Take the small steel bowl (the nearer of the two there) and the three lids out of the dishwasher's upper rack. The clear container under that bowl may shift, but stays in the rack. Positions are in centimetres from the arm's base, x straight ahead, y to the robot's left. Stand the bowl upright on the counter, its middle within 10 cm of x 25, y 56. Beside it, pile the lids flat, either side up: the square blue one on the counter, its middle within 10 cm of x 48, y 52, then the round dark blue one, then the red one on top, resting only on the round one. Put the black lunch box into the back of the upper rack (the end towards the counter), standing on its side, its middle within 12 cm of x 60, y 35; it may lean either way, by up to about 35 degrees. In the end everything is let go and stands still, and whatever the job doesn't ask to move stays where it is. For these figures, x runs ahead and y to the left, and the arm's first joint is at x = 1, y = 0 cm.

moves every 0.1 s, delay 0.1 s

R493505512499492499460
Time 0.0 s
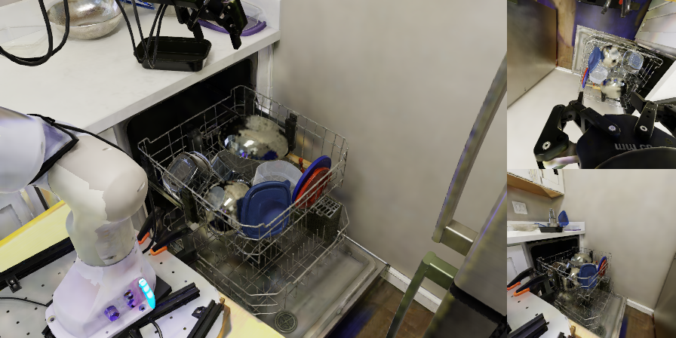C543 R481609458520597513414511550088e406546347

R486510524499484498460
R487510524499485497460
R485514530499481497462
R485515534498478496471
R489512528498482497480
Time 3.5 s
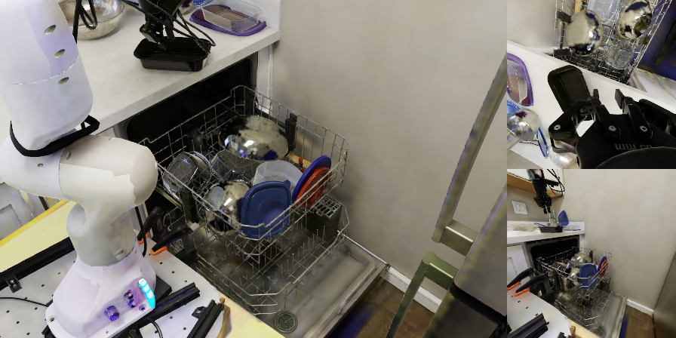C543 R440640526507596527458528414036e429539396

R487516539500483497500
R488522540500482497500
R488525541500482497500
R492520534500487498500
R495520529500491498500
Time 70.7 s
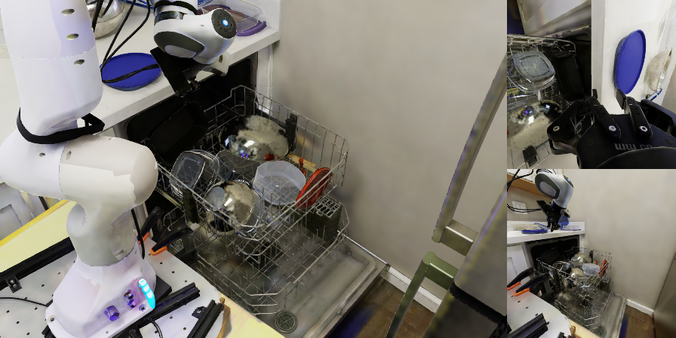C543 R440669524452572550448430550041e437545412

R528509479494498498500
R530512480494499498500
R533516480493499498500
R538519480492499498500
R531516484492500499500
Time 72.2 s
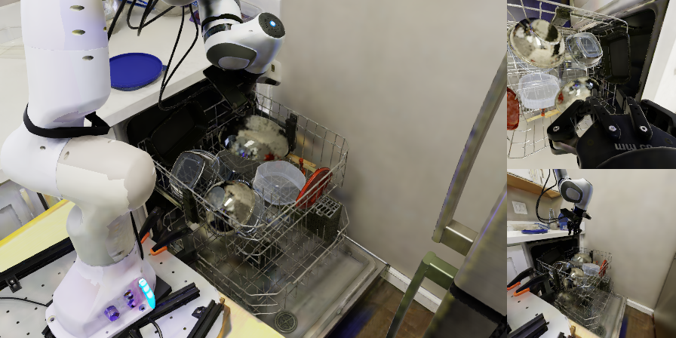C543 R481683512467587538436450559041e446550418

R541519486491500497500
R534516488492500498500
R535517488492501498500
R537517487492501498500
R542519486492501497500
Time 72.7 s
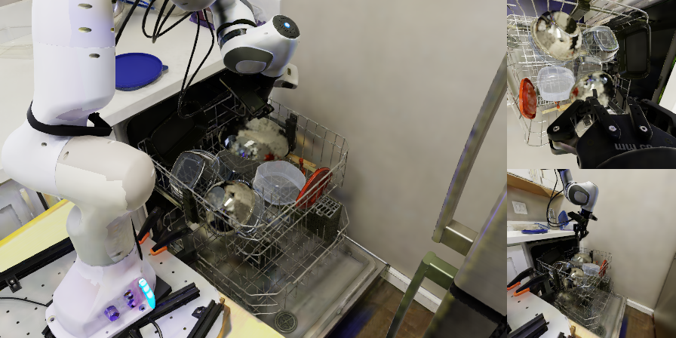C543 R494688508473591533434458562041e449553422

R535516488493501498500
R537517487493501498500
R539518487492501498500
R544519485491501497500
R535516487492501498500
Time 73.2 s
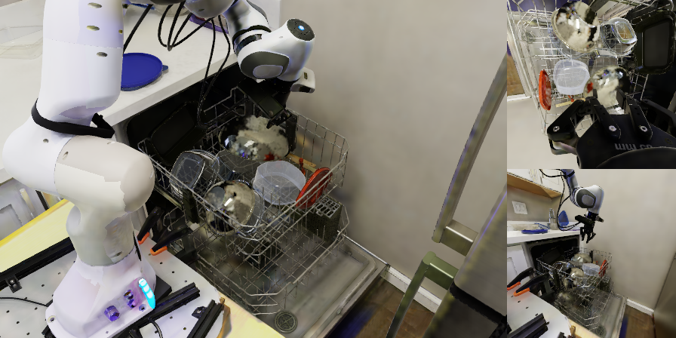C543 R508693505479594528432466564041e453558426

R536517487492502498500
R538517486492502498500
R543519485492502497500
R536516487493501498500
R538518486492501498500
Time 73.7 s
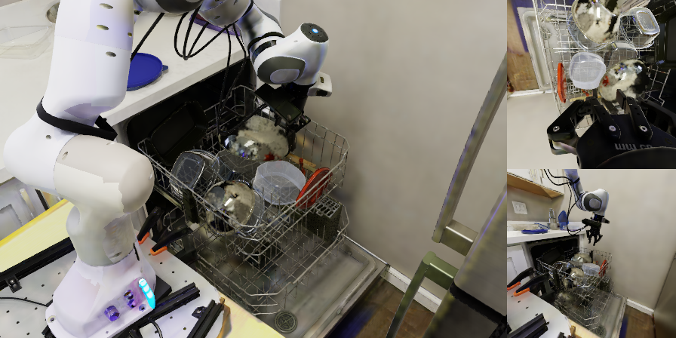C543 R521699502486596522430474567041e457564431

R540519486492501497500
R544520485491502497500
R536517487493502498500
R535523487493502498500
R534528487493502498500
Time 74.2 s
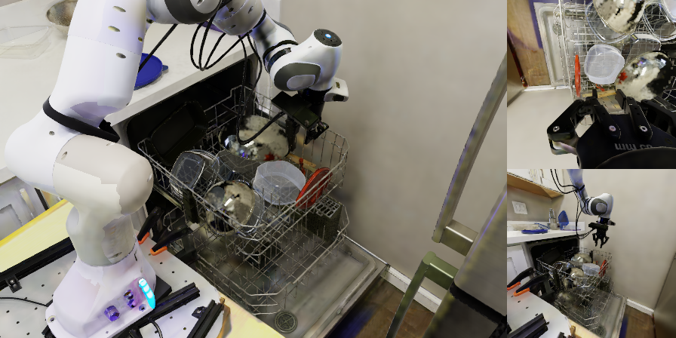C543 R535704499492598517429482568041e462571434

R536532487492502498500
R531528489493502498500
R525529491494502499500
R519527493495502499500
R515525494496502499500
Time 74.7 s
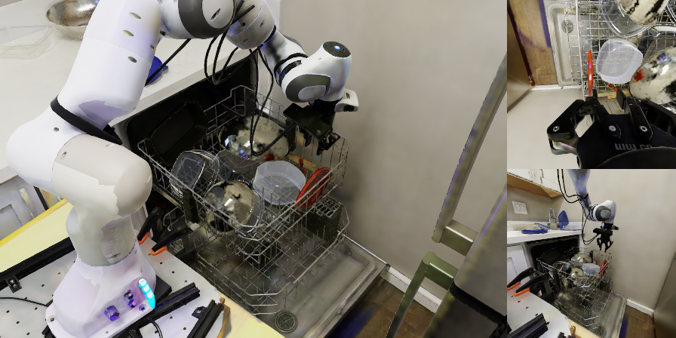C543 R543714497495599513429487569041e466579438

R513523495496502499500
R511520495497502500500
R510516496497502500500
R510514496
R509512496
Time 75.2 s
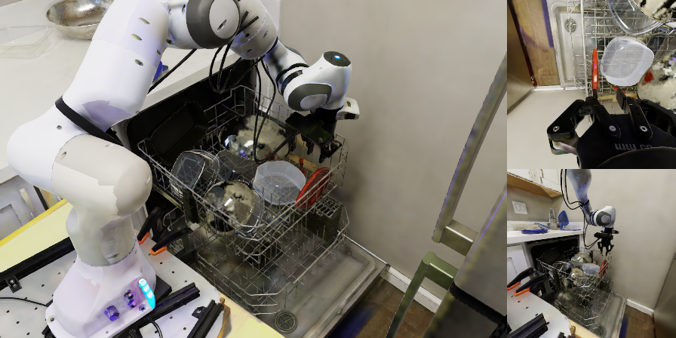C543 R546721497496599510429490569041e468585440

R509512495
R508512495
R508510495
R507507495
R506504495
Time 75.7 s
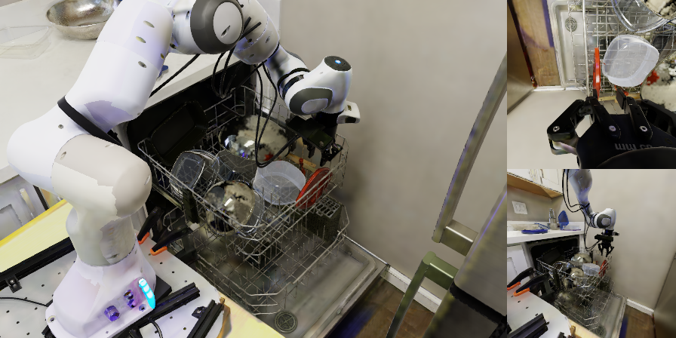C543 R547724497496599510429490570041e470588441

R505502495
R505502495
R505502495
R504502495
R503502496
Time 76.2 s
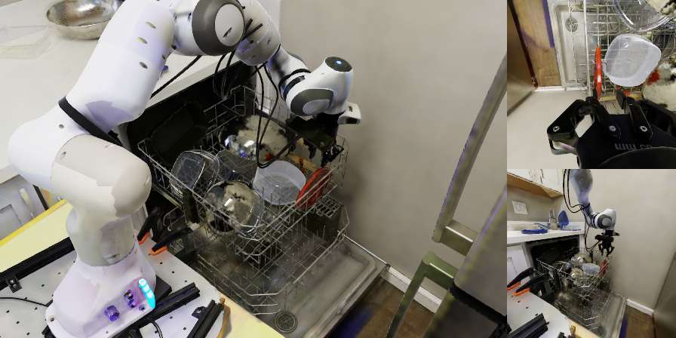C543 R548725497496599509430491570041e470589441

R501501498
hold
R498500501
R497499500
R498499500
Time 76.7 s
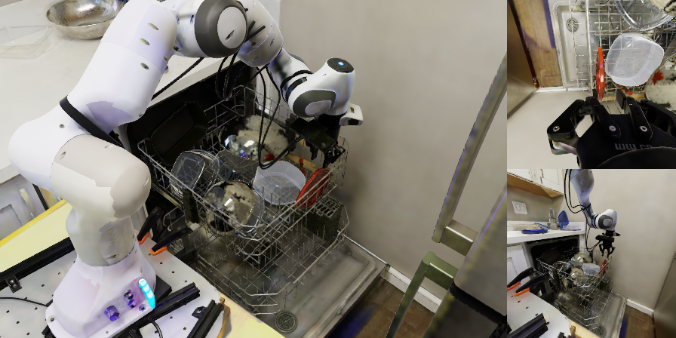C543 R549725496496600509430491571041e471589440

R498499499
hold
hold
hold
R500509500500500500487
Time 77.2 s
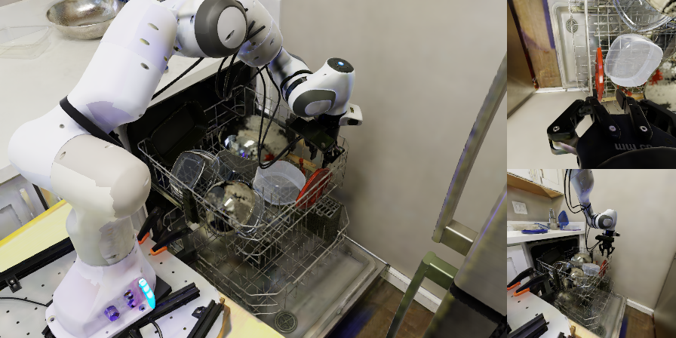C543 R548725496496600509430491571041e471590441

R500516501500500500487
R500522501500500500491
R501524503
R502522504
R504518505
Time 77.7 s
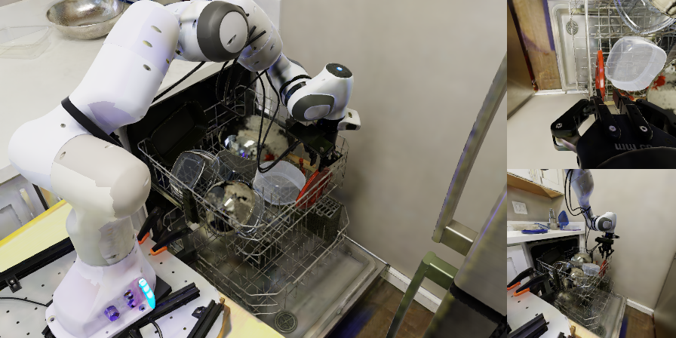C543 R547730495495600507430491571028e472592441

R505515505
R505513505503501498500
R505512505503501498500
R505512505503501498500
R505510505502501498500
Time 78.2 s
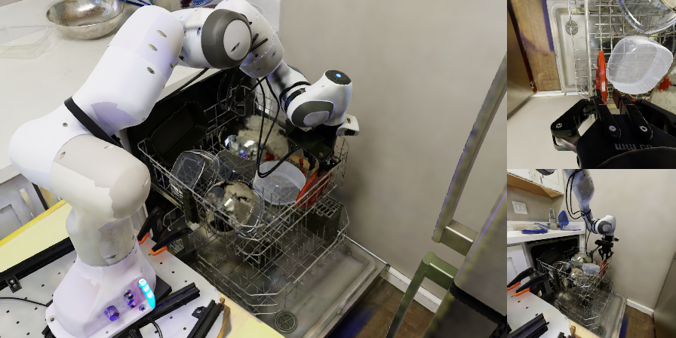C543 R547735495494600507430491571028e473596442

R505507505502501498500
R505505505503501498500
R505503505503501498500
R505503505503501498500
R505503504502501498500
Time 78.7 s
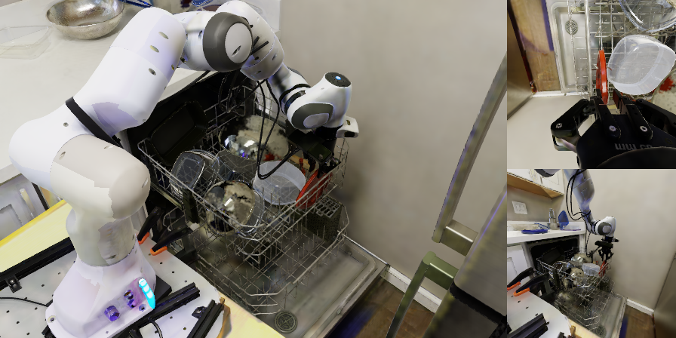C543 R547736496495600507430491571028e473597442

R503503503
R502502503
R501501502
hold
hold
